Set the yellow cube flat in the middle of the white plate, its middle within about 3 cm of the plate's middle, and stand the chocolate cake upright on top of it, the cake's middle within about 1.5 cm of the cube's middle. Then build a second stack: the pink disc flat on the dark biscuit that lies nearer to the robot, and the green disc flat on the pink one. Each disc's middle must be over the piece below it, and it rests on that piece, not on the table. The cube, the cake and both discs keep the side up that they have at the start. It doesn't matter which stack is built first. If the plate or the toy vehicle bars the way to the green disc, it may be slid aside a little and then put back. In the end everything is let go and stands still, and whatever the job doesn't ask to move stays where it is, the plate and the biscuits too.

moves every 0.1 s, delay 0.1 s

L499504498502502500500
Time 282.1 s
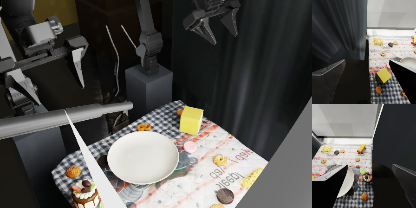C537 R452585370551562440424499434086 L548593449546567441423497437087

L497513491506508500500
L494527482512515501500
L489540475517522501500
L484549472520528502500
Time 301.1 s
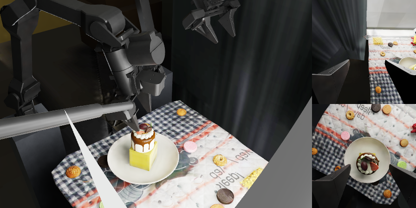C537 R491618395529595492474499403075 L548593449546567441423498437070

R498454501500488500479
R499472501500495500491
R500491500500498500510
hold
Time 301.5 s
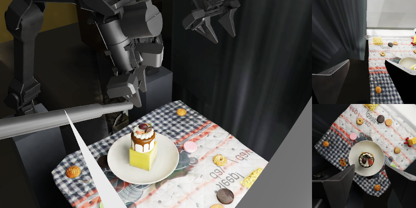C537 R490606395529595495484500401053 L548593449546567441423498437070

hold
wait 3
R509508502500499500500
R533532506500495500500
R560561513499491500500
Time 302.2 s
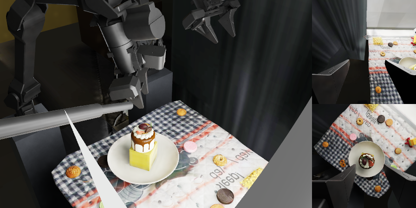C537 R495610396530595495487499401053 L548593449546567441423498437070

R573585524500489500500
R568593532500489500500
R552585535500490500500
R532560525500493500500
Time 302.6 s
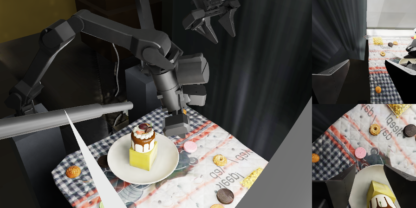C537 R521646407529596500502499400053 L548593449546567441423498437070

R512525511500497500500
R503503500
hold
hold
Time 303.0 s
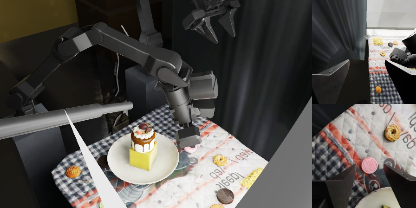C537 R524652409530596500504499400053 L548593449546567441423498437070

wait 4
R500505500
R501508501
R500512500
R500514500
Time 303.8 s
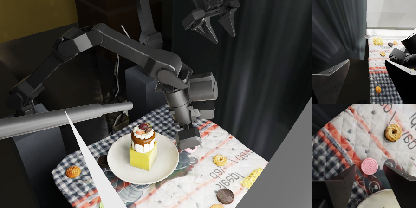C537 R525654409530595500504499400053 L548593449546567441423498437070

R500511500
R500509500
R499506501
R499505500
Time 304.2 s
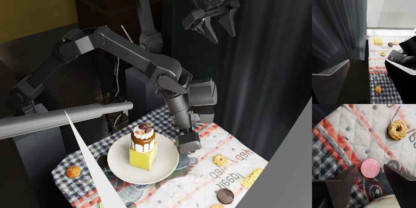C537 R525658409530595500505499400053 L548593449546567441423498437070

R500503500500500500465
R500501500500500500465
R500500500500500500479
R499501499500500500485
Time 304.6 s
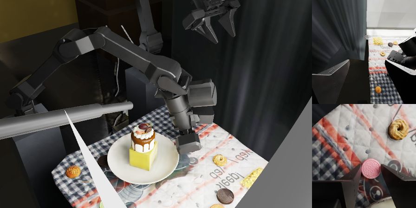C537 R525658409530595500505499400034 L548593449546567441423498437070

R500501499500500500485
R500501500500500500485
R499494500
R499488500
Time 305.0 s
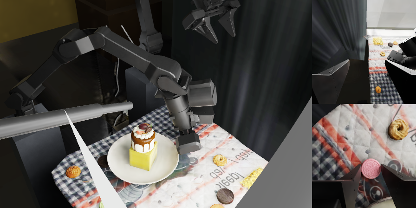C537 R525658409530595500505499400034 L548593449546567441423498437070

R492471499
R486458497
R480453494
R477454494
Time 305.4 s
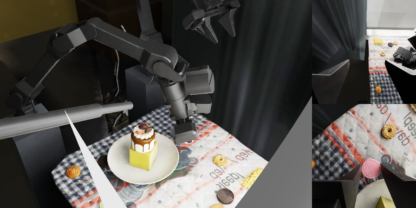C537 R520644408530595500504499400034 L548593449546567441423498437070

R474454493
R472454493
R468454493
R466454492
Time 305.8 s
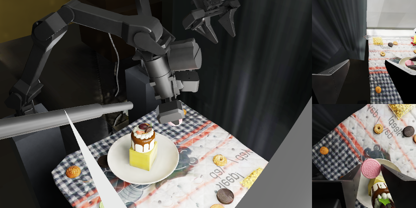C537 R509625406530595500504499400034 L548593449546567441423498437070

R463453490
R461454490
R475472494
R492490499
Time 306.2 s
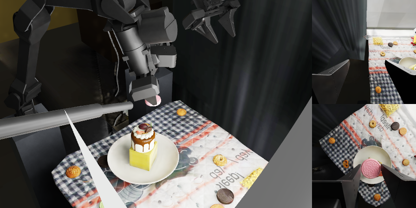C537 R495608402530595500504499400034 L548593449546567441423498437070

R500500501
hold
hold
hold
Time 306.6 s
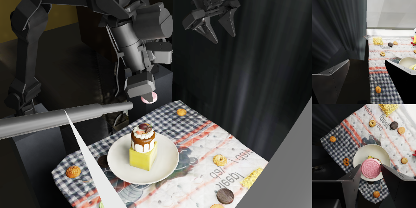C537 R495609402530595500504499400034 L548593449546567441423498437070

hold
R500493501
R500487502
R494477499499500498490
R487471498498500496490
R479468494497500493490
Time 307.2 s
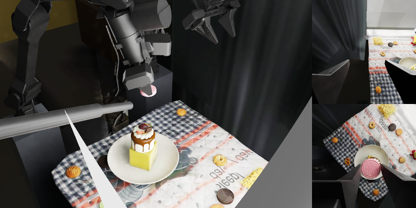C537 R493601402533595499504498400034 L548593449546567441423498437070

R475468493496499491490
R484482496497499494490
R495494499
hold
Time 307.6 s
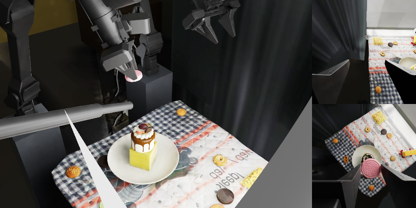C537 R487592401540591496505493400034 L548593449546567441423498437070

hold
hold
hold
R500502499
R500508496501501501490
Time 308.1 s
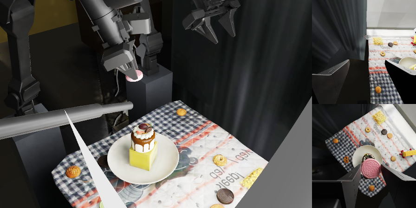C537 R487592401540591496505493400034 L548593449546567441423498437070

R498515494
R496522491500500502490
R495529489500500502490
R492535487500500503490
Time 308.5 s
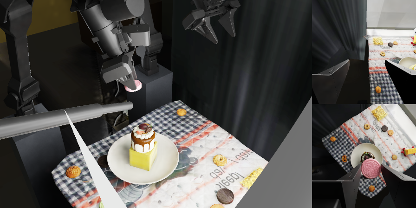C537 R485601398538592496504494400034 L548593449546567441423498437070

R489540488501500503490
R486544489501499503490
R482547491501499503490
R478549493
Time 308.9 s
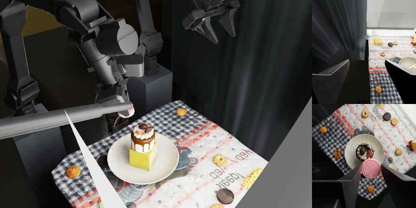C537 R480618393534594498504496400034 L548593449546567441423498437070

R475549496501500502490
R474547499501500503490
R473544501501500503490
R473540503501500502490
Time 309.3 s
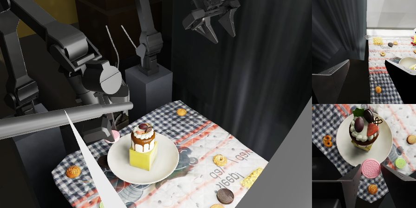C537 R469636393531595499504497400034 L548593449546567441423498437070

R475535505
R479528506501499501490
R484521505
R490512503
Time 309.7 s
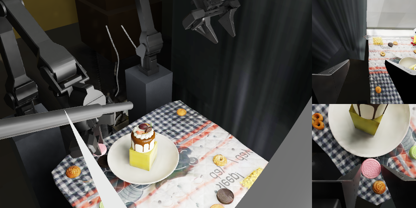C537 R460648395530596500504499400034 L548593449546567441423498437070

R497504501
hold
hold
hold
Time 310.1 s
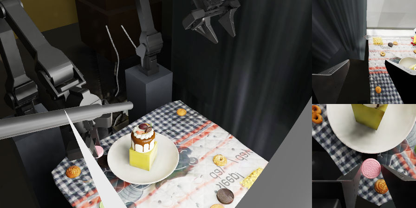C537 R459649395530595500505499400034 L548593449546567441423498437070

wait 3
R501505501
R503510501
R503513500
R504513500501500501490
R504510500
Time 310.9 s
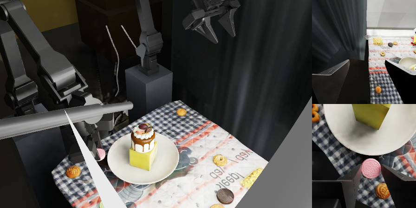C537 R460653396530595500505499400034 L548593449546567441423498437070

R504507500
R504504500
R504504500
R501502499500501501523
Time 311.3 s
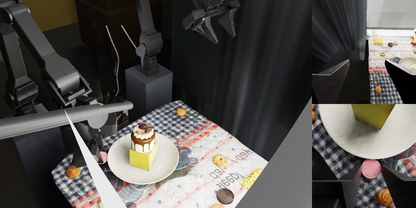C537 R462656396529596501505499400036 L548593449546567441423498437070

R500501499500501500523
R501500500500500500518
hold
hold
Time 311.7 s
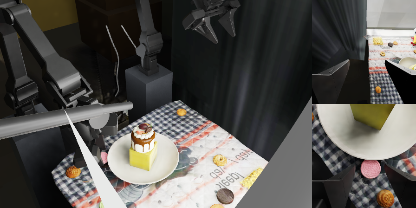C537 R462656396529596501505499400056 L548593449546567441423498437070

hold
hold
R499493500
R500486500
R502476494
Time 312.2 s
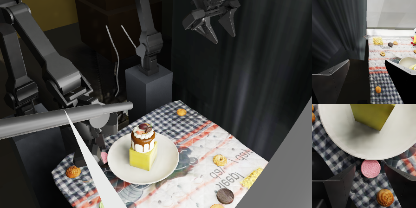C537 R462653396529596501505500400056 L548593449546567441423498437070

R503471488
R506466479499507497500
R507467475499514495500
R505480483500511496500
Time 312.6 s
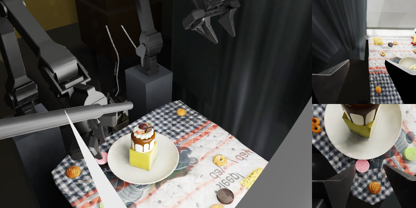C537 R464641388532595497496499400056 L548593449546567441423498437070

R501493494500504499500
hold
hold
hold
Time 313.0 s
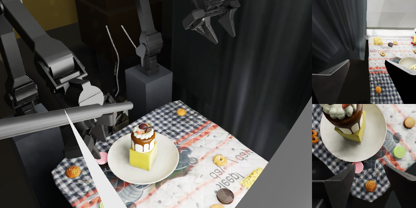C537 R464639386533594496492499400056 L548593449546567441423498437070

hold
R504502492500502499500
R511510473500508497500
R518521450499515495500
R518529437499518495500
R514530440500517495500
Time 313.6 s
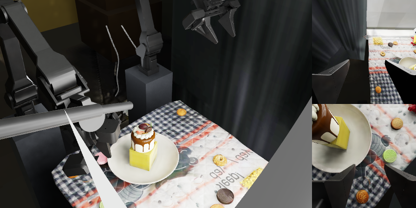C537 R469647370536593489476498403056 L548593449546567441423498437070

R508523458500511496500
R503509482500505498500
R502501496
hold
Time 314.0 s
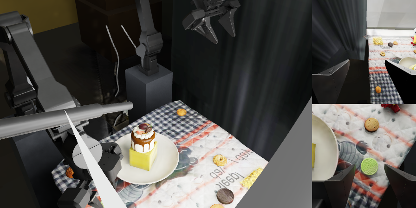C537 R470652359538592486466499406056 L548593449546567441423498437070

hold
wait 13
R500504499
R501508499
R500512500
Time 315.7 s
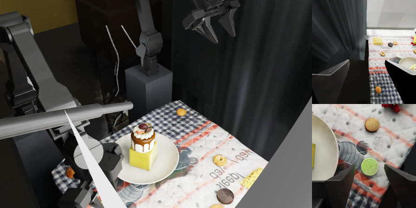C537 R471654359538592486466499406056 L548593449546567441423498437070

R500512500
R500509500
R501506499
R500505500
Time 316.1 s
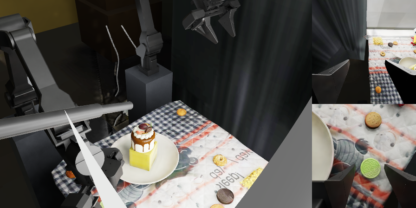C537 R471657359538592486466499406056 L548593449546567441423498437070

R500504500
R500502500500500500464
R500501500500500500464
R500500500500500500479
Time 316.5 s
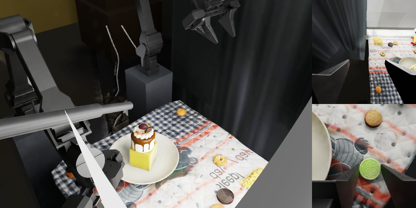C537 R471658359538592486466499406036 L548593449546567441423498437070

R499500499500500500485
R500500501500500500485
R500500500500501500485
R499493500
R500486500
R499476507
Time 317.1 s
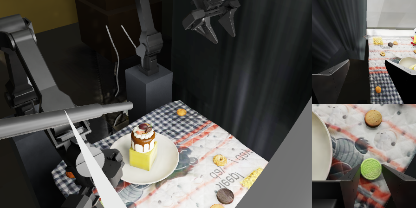C537 R470656359537592486466500406036 L548593449546567441423498437070

R496471513
R493468521500492500490
R492469525500485500490
R495481516500488500490
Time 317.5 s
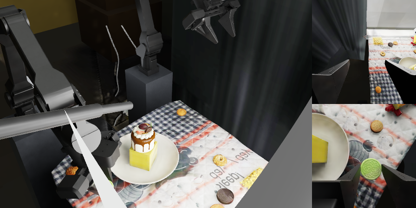C537 R469644366539592490475500403036 L548593449546567441423498437070

R499493505500496500490
hold
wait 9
R498501507500499500490
R494504522500494500490
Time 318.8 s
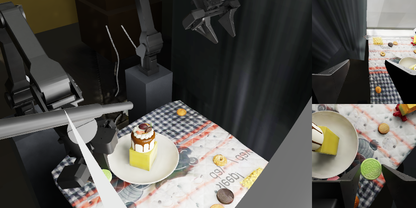C537 R468643370539592492480500402036 L548593449546567441423498437070

R488509541500489500490
R483514554500485500490
R479516555500485500490
R480515548500486500490
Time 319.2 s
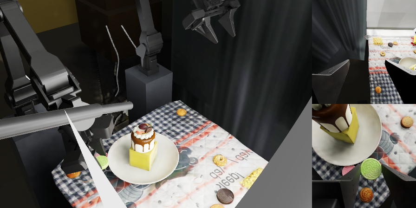C537 R463647388540592498496500400036 L548593449546567441423498437070

R486510531500491500490
R494505513500496500490
R499500503
hold
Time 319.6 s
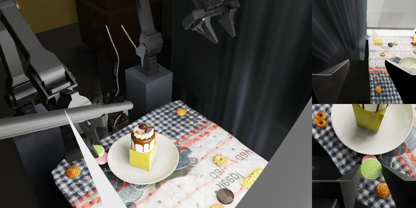C537 R459649396540592501505500400036 L548593449546567441423498437070

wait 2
R501505501
R501509501
R501510501
R502508500
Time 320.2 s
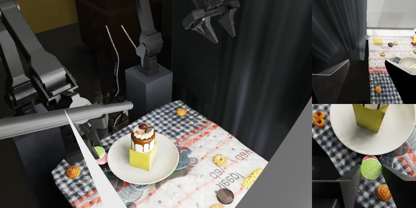C537 R460652396540591501505499400036 L548593449546567441423498437070

R502505500
R501504500
R500503500500500501518
R500501500500500500518
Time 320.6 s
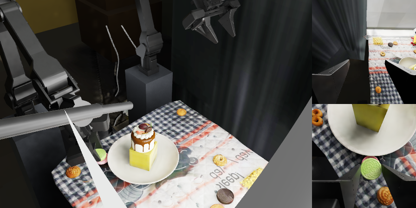C537 R460653396540592501505499400038 L548593449546567441423498437070

R500500501500500500515
hold
hold
hold
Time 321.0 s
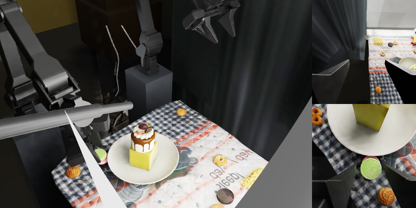C537 R460653396540592501505499400053 L548593449546567441423498437070

hold
R500493500
R500486500
R500478499
R500475500
R494470504
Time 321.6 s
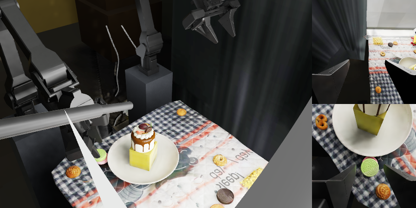C537 R460646396540592501505499400053 L548593449546567441423498437070

R488467508
R485466509
R486466510
R491480506
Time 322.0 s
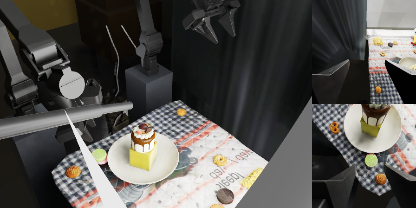C537 R455631399540592501504499400053 L548593449546567441423498437070

R497493502
hold
hold
hold
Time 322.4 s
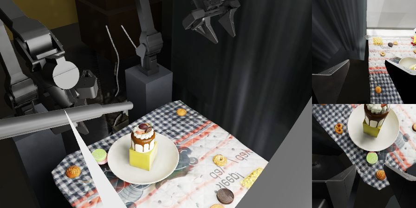C537 R455631400540592501504499400053 L548593449546567441423498437070

hold
hold
hold
hold
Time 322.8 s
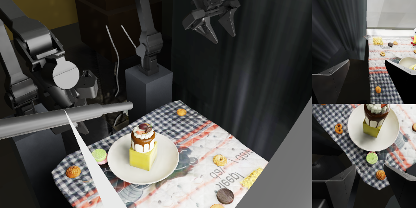C537 R455630400540592501504499400053 L548593449546567441423498437070

hold
hold
hold
hold
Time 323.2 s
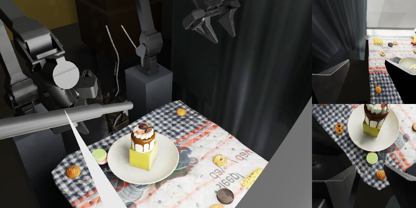C537 R455630400540592501504499400053 L548593449546567441423498437070

hold
hold
hold
hold
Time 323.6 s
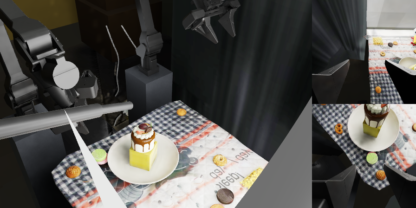C537 R455631400540592501504499400053 L548593449546567441423498437070

done
